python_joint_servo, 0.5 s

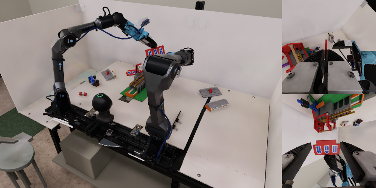R joints -4 78 -55 73 51 82, 358 -117 386, 55 72 -42, -81 58 -7, 91. L joints -35 102 -105 -24 49 1, 394 -61 439, 46 -66 -59, -55 -74 40, 5. Camera -543 -509 840, 71 40 -57, 49 -87 0
right.servo_j([-0.072, 1.362, -0.963, 1.269, 0.898, 1.423])
right.gripper.move(0.091)
left.servo_j([-0.609, 1.778, -1.830, -0.414, 0.854, 0.013])
left.gripper.move(0.005)

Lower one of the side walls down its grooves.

right.servo_j([-0.109, 1.328, -0.951, 1.244, 0.933, 1.447])
right.gripper.move(0.092)
left.gripper.move(0.000)
